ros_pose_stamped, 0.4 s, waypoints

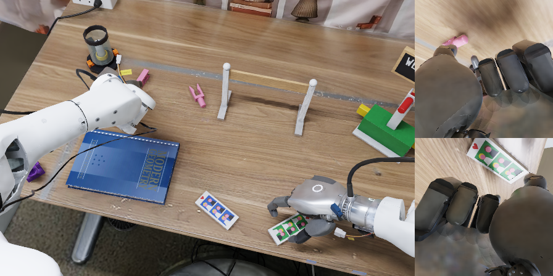R 353 -49 47, -15 20 -97, -77 -63 -1, 52, tips -49 -133 237, -47 -194 236, -11 -138 135, 9 -142 131, 21 -151 119. L 654 396 46, 45 -24 -86, 14 97 -20, 31, tips -53 151 229, -52 191 229, -18 148 133, 0 151 127, 13 162 117. Camera 28 57 903, 51 11 -86, 20 -98 0
right_pose: {position: {x: 0.3532, y: -0.0493, z: 0.0473}, orientation: {x: -0.896, y: 0.425, z: 0.113, w: 0.058}}
right_gripper: {position: 0.0516}
right_thumb: {thumb_x: -0.0494, thumb_y: -0.1331, thumb_z: 0.2367}
right_index: {index_x: -0.0465, index_y: -0.1944, index_z: 0.2362}
right_middle: {middle_x: -0.0114, middle_y: -0.1384, middle_z: 0.1353}
right_ring: {ring_x: 0.0093, ring_y: -0.1415, ring_z: 0.1311}
right_little: {little_x: 0.0212, little_y: -0.1509, little_z: 0.1189}
left_pose: {position: {x: 0.6540, y: 0.3965, z: 0.0463}, orientation: {x: 0.045, y: 0.963, z: -0.113, w: 0.241}}
left_gripper: {position: 0.0309}
left_thumb: {thumb_x: -0.0534, thumb_y: 0.1511, thumb_z: 0.2285}
left_index: {index_x: -0.0525, index_y: 0.1914, index_z: 0.2288}
left_middle: {middle_x: -0.0181, middle_y: 0.1476, middle_z: 0.1328}
left_ring: {ring_x: -0.0004, ring_y: 0.1507, ring_z: 0.1271}
left_little: {little_x: 0.0132, little_y: 0.1619, little_z: 0.1172}

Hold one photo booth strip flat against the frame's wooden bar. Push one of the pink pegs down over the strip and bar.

right_pose: {position: {x: 0.3532, y: -0.0493, z: 0.0453}, orientation: {x: -0.897, y: 0.424, z: 0.114, w: 0.058}}
right_gripper: {position: 0.0539}
right_thumb: {thumb_x: -0.0493, thumb_y: -0.1334, thumb_z: 0.2367}
right_index: {index_x: -0.0463, index_y: -0.1940, index_z: 0.2361}
right_middle: {middle_x: -0.0113, middle_y: -0.1383, middle_z: 0.1355}
left_pose: {position: {x: 0.6548, y: 0.3952, z: 0.0429}, orientation: {x: 0.045, y: 0.963, z: -0.114, w: 0.240}}
left_gripper: {position: 0.0304}
left_index: {index_x: -0.0525, index_y: 0.1915, index_z: 0.2288}
left_middle: {middle_x: -0.0180, middle_y: 0.1475, middle_z: 0.1329}
left_little: {little_x: 0.0131, little_y: 0.1620, little_z: 0.1171}
